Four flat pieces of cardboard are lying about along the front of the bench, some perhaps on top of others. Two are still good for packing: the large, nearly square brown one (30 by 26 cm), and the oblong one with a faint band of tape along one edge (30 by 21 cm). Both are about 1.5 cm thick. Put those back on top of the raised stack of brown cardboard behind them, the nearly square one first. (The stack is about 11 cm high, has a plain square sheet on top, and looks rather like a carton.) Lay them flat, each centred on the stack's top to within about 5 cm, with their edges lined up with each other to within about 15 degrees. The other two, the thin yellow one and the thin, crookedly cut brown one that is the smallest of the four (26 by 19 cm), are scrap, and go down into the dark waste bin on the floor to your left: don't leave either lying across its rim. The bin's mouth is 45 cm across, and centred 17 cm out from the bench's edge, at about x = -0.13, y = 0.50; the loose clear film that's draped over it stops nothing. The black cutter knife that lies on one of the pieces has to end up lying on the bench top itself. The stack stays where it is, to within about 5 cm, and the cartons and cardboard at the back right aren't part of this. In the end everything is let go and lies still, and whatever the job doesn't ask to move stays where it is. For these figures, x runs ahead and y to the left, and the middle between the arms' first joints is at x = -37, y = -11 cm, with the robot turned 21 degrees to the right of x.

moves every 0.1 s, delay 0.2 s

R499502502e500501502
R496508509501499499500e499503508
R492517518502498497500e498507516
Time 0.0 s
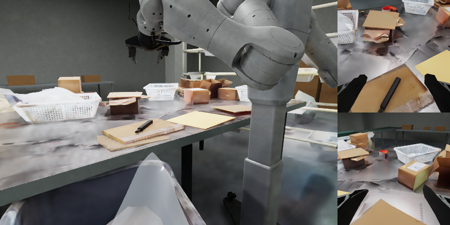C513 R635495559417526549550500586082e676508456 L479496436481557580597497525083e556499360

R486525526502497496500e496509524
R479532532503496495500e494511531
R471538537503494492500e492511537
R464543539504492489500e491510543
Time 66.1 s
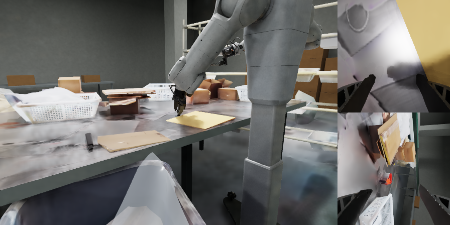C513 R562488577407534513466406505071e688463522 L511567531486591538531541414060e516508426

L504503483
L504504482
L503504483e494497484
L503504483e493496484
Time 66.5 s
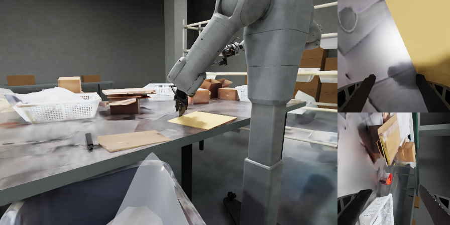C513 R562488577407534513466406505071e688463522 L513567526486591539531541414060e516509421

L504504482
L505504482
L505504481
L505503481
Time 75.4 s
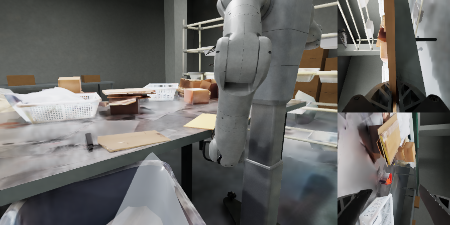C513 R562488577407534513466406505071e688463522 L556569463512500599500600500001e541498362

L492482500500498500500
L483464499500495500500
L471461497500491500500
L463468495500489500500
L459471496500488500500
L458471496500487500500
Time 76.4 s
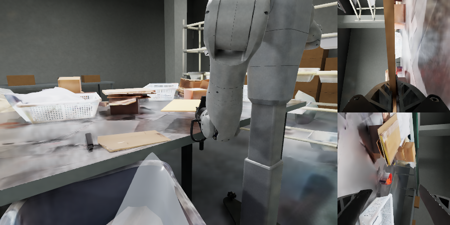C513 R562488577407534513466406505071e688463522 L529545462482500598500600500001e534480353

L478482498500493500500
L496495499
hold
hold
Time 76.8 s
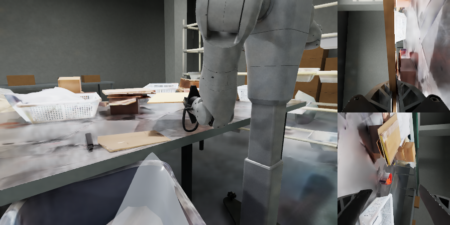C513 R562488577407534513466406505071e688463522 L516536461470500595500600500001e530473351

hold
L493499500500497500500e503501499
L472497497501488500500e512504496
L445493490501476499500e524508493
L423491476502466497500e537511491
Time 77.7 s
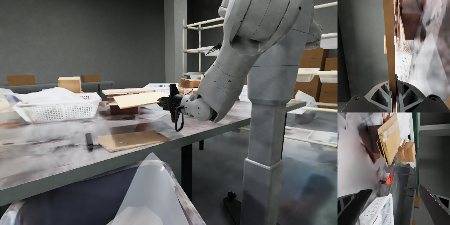C513 R562488577407534513466406505071e688463522 L481534445423503564505600502001e547477348

L464504359506447486500e567505508
L493507357508449485500e565502512
L518507366509453487500e560500516
L534506385509460489500e552498519
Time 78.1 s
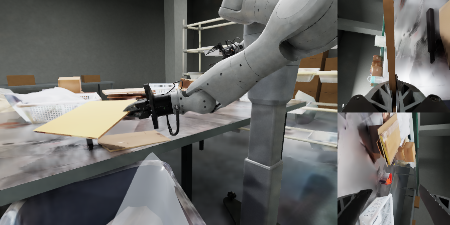C513 R562488577407534513466406505071e688463522 L460536393402519494518597519001e572480350

L540505408509467491500e543497518
L537502434507475494500e532497515
L524500463504486497500e519497510
L510499486501495499500e508498504
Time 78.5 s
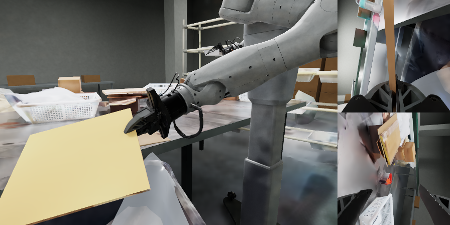C513 R562488577407534513466406505071e688463522 L473540350422538450517590541001e590480357

L502498496
L500498499
hold
hold
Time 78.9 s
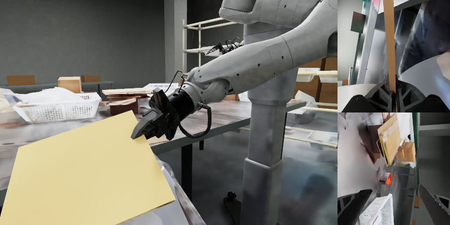C513 R562488577407534513466406505071e688463522 L478540344428541444515588544001e594480359

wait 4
L500509501502499499500e496504500
L498533503505496497500e484516499
L495560507508492494500e469529499
L491573513509491492500e458537502
L488569517507492492500e454536505
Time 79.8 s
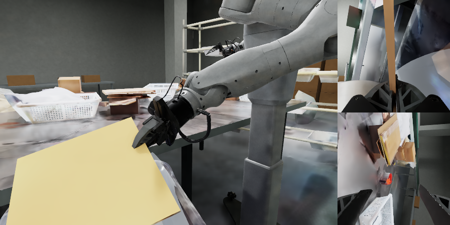C513 R562488577407534513466406505071e688463522 L479549343432545442516586549001e591483359

L487554516504494494500e458529506
L488532512502497496500e471518505
L492512506e486508503
L496502502
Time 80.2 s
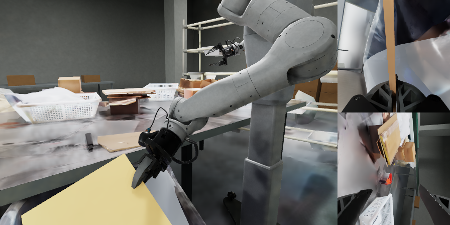C513 R562488577407534513466406505071e688463522 L476573347444557440518579558001e576494359

hold
hold
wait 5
L500500500500500500540
L500500500500500500540
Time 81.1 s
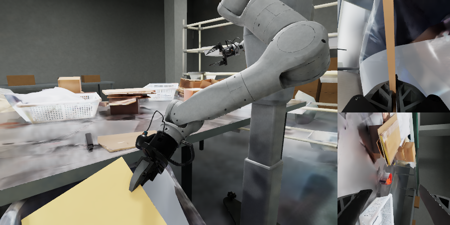C513 R562488577407534513466406505071e688463522 L475575348445558440518579559001e573496360

L500500500500500500540
L500500500500500500529
L500500500500500500516
L500501500500500500506
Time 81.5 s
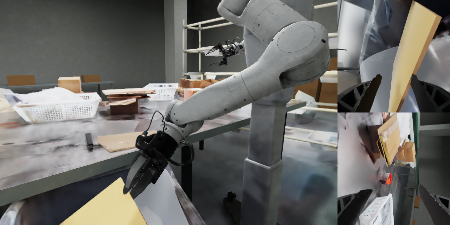C513 R562488577407534513466406505071e688463522 L475575348445558440518579559049e573496360

hold
hold
hold
L511483512500500500491
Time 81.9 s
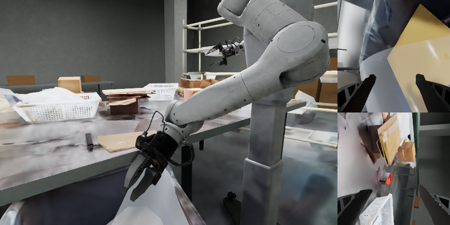C513 R562488577407534513466406505071e688463522 L475575348445558440518579559059e574496360

L522467523500500500491
L511456518499503501494
L495452506497506502500
L476457500493511504500e482468473
L466466499491516505500e469465470
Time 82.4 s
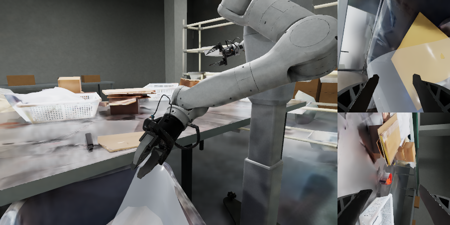C513 R562488577407534513466406505071e688463522 L478562355443556440519580557051e578492358

L461470500489518504500
L463472498489517504500
L478483498493510502500
L495495497497503500500
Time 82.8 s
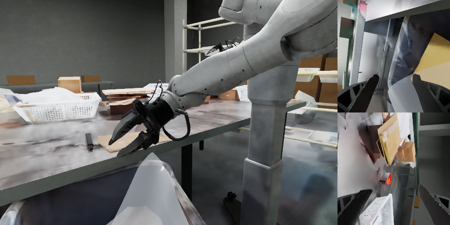C513 R562488577407534513466406505071e688463522 L464548356427545449524587542051e570481349

hold
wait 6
L499501502e499500500
L495505509503502499500e497503501
L489510521506505499500e494507502
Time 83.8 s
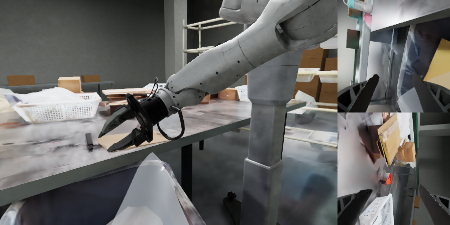C513 R562488577407534513466406505071e688463522 L461545355424542451525589537051e566477347

L484512533508508500500e490510503
L480516545509511499500e486513505
L477518555511513498500e483516507
L475517565512516498500e481518508
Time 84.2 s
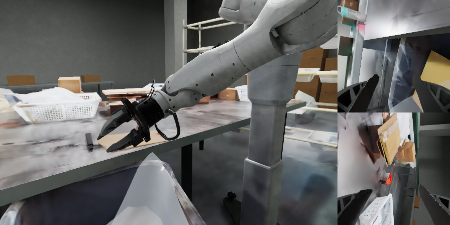C513 R562488577407534513466406505071e688463522 L456550365421547462530585542051e563479348

L475514574512519498500e478518510
L477512580512521497500e476519511
L479508586511523497500e474519513
L483504589509525497500e472518515
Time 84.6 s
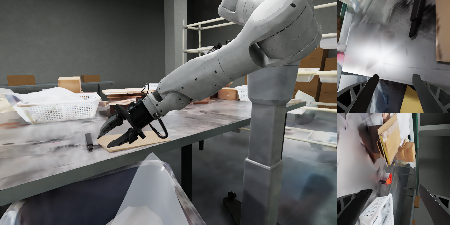C513 R562488577407534513466406505071e688463522 L447557391417555491545576547051e556486351

L489501590507527497500e470516516
L494498587504529497500e469514517
L499497581501530497500e468512518
L502495573498529498500e468509519
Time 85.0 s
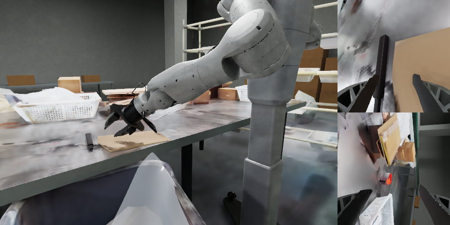C513 R562488577407534513466406505071e688463522 L442560427424559528565568534051e545492356

L506496563495529498500e469507519
L507496552492528498500e469504519
L505497539489526499500e470502519
L503497528487524501500e472500518
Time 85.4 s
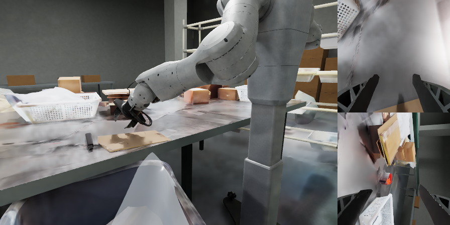C513 R562488577407534513466406505071e688463522 L446561455446565553577564499051e533495363

L500498516486522501500e474497517
L497499506484519501500e476495515
L493498497483516502500e478494514
L491496493484514502500e481494512
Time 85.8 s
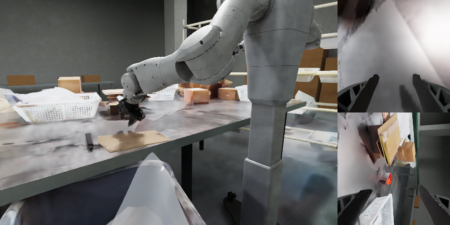C513 R562488577407534513466406505071e688463522 L449562463467577554571558460051e523495369

L488495489485511502500e484494510
L487494487487508503500e486494508
L488494488490506503500e489494506
L491495490492504501500e492496505
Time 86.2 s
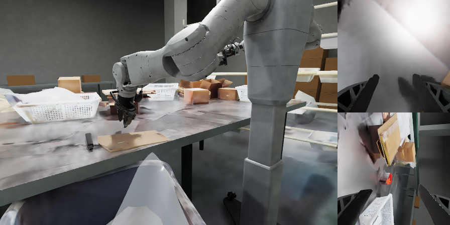C513 R562488577407534513466406505071e688463522 L446562459475588540560546435051e516493374

L494496494495502501500e495497504
L496497500e497498502
L499499501
L499498501
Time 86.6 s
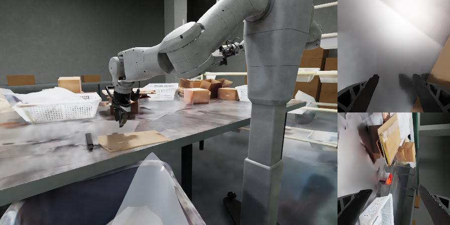C513 R562488577407534513466406505071e688463522 L444561455475591532556540428051e513492375

L498498501
L498498501
L499498501
hold
hold
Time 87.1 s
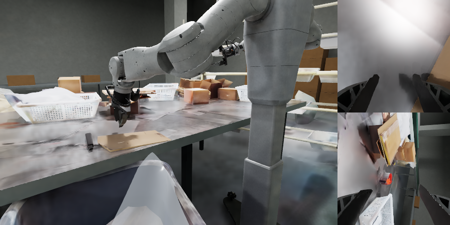C513 R562488577407534513466406505071e688463522 L443561455475591532556541428051e513492375

hold
L500501501
L500502501
L500503500
L500504499
L501505499
L501505500
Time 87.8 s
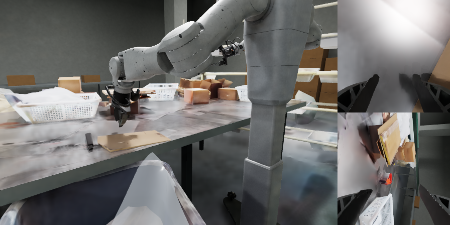C513 R562488577407534513466406505071e688463522 L443561455475591532556541428051e513492376

L501505500
L501504500
L501504500
L501505500
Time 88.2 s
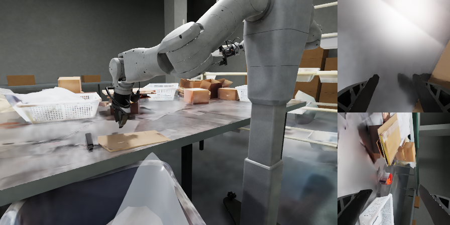C513 R562488577407534513466406505071e688463522 L443562455475591532556541428051e513492376

L501505500
L500504500
L500504500
L501505500
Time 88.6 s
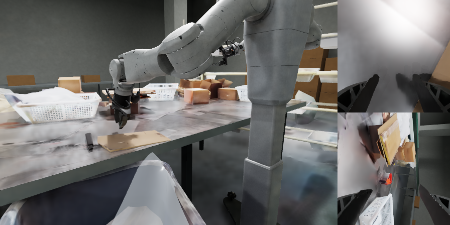C513 R562488577407534513466406505071e688463522 L443563455475591532556541428051e513492376

L501505500
L501505499
L501504500
L501505500
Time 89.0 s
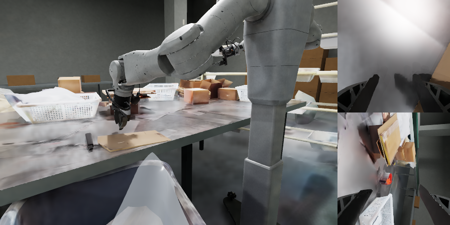C513 R562488577407534513466406505071e688463522 L443564455475591532556541428051e513493376

L501505500
L501504499
L501504500
L501505499
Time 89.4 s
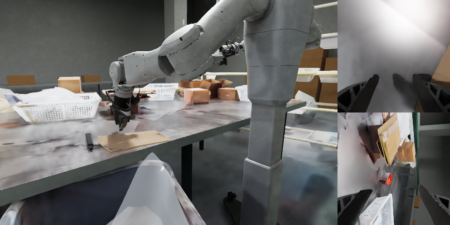C513 R562488577407534513466406505071e688463522 L443565455475591532556541428051e513493377

L501506500
L501505500
L501504500
L501504500
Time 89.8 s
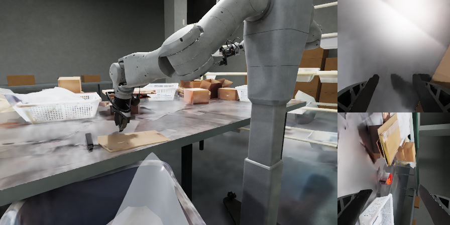C513 R562488577407534513466406505071e688463522 L443566455475591532556541428051e513493377

L501505500
L501505500
L500500500
L500500500
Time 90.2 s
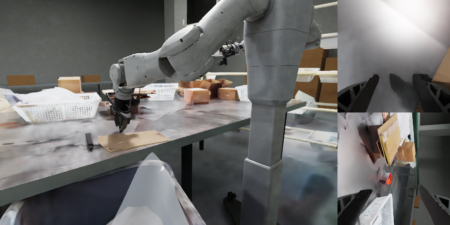C513 R562488577407534513466406505071e688463522 L443567455474591532556541428051e513494377

hold
hold
L504502494
L508503489
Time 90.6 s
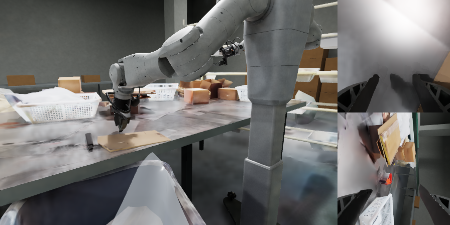C513 R562488577407534513466406505071e688463522 L443567456474591532556541428051e513494377

L510503487
L510503486
L510503486
L510503485
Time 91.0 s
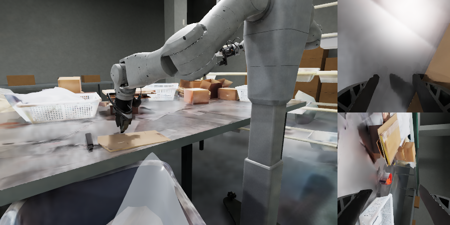C513 R562488577407534513466406505071e688463522 L445567453475591533556541428050e515493374

L511504485
L510504486
L510504486
L511504485
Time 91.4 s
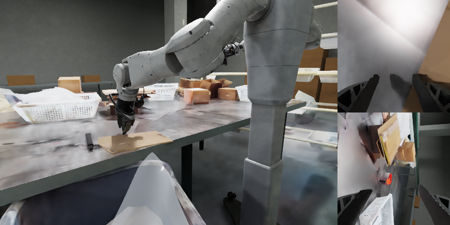C513 R562488577407534513466406505071e688463522 L449567448474591533555542428050e518491369

L512503485
L512503486
L512503486
L512503486
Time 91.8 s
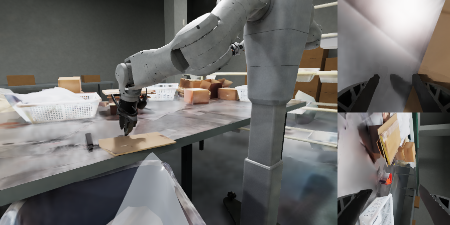C513 R562488577407534513466406505071e688463522 L452567443474591532556541428050e522490365

L509503489
L505491493506500505500
L504480496513500510500
L513480484515499511500
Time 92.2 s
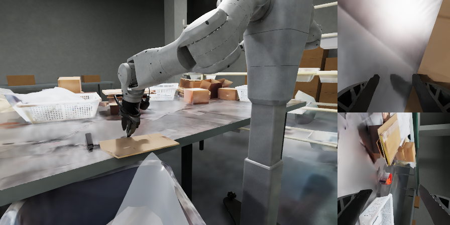C513 R562488577407534513466406505071e688463522 L455566440473590534555544429050e527489361

L519483474515499510500
L522485468514499509500
L521485468514498510500
L521484469515498510500
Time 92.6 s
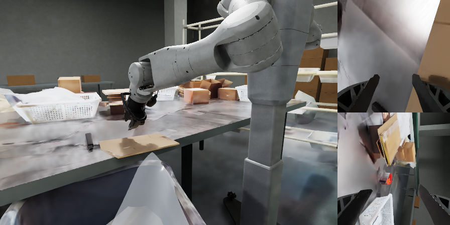C513 R562488577407534513466406505071e688463522 L459556436459574553544567440050e546488354

L521484469515498510500
L519484469514498510500
L519485468514498510500
L518484468514498510500
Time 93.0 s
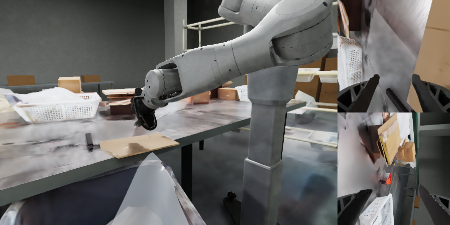C513 R562488577407534513466406505071e688463522 L467548427448552568531586458050e567485351

L518485469514498510500
L511493480508498505500
L504502490
L500500497
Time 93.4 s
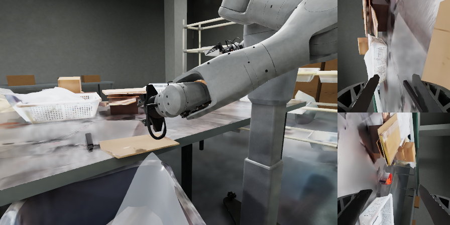C513 R562488577407534513466406505071e688463522 L474540417442529576517596477050e580483353

L500500498
L500501498
L501501498
hold
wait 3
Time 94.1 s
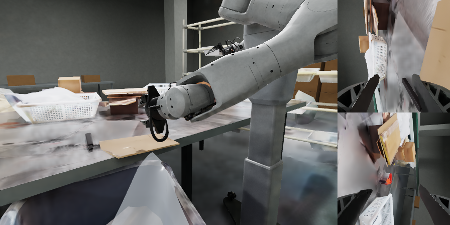C513 R562488577407534513466406505071e688463522 L474540415441528575518596478050e582483354

L504507496501497500500e505500502
L517523487503488500500e520500508
L538540479505479501500e537499517
L560547479505476501500e548498525
L572541489504477502500e549496530
L568527500503481503500e541495529
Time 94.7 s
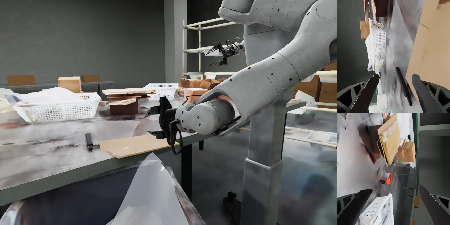C513 R562488577407534513466406505071e688463522 L483550409425523563517597485050e590483358

L549514506502489502500e526496520
L522505504501496501500e511498509
L505501501
hold
